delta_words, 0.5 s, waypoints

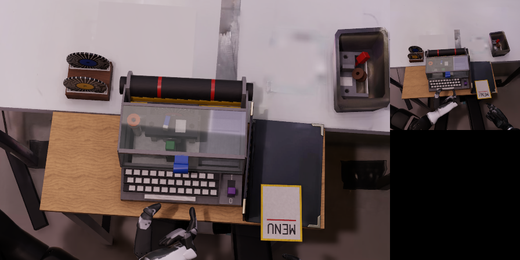R 181 1241 97, -46 -44 77, 11 84 54, 29, tips -28 90 161, -33 141 175, -34 100 113, -51 109 108, -69 116 101. L -41 1129 178, 0 3 100, 96 26 -1, 54, tips -11 99 154, -11 178 147, 8 124 97, 22 122 94, 44 125 93. Camera 1267, 0 96 28, 100 0 0

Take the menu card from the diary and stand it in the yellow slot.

R left 24 down 21 away 36 tipnear 24 cw 19 tipleft 14 close 1t500500500i500500500m500500500 L right 0 tipaway 0 open 5t500501500
